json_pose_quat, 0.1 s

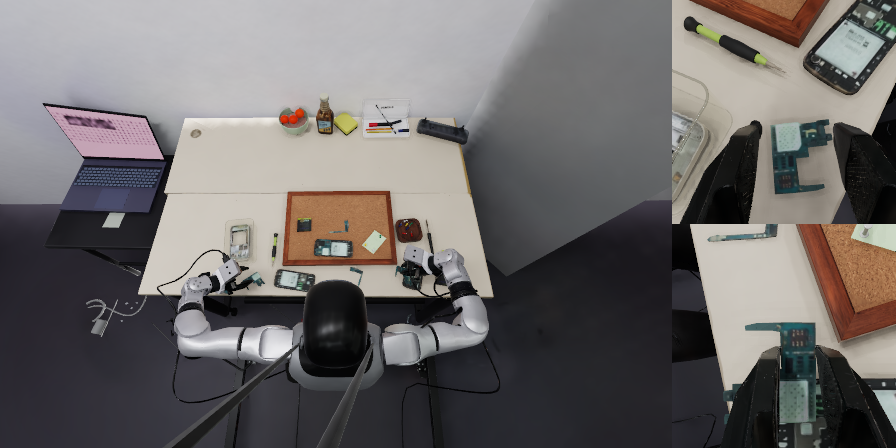R 246 -212 64, 8 64 -77, 96 -26 -11, 20. L 222 292 66, 41 -64 -65, -86 -52 -4, 41. Camera -46 -2 1002, 44 1 -90, 1 -100 -1
{"right": {"position": [0.246, -0.212, 0.064], "rotation": [0.247, -0.758, -0.556, -0.235], "gripper": 0.020}, "left": {"position": [0.222, 0.292, 0.066], "rotation": [0.191, 0.787, -0.453, 0.374], "gripper": 0.041}}

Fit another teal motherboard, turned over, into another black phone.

{"right": {"position": [0.244, -0.232, 0.052], "rotation": [0.207, -0.765, -0.566, -0.228], "gripper": 0.016}, "left": {"position": [0.216, 0.311, 0.052], "rotation": [0.180, 0.813, -0.441, 0.334]}}
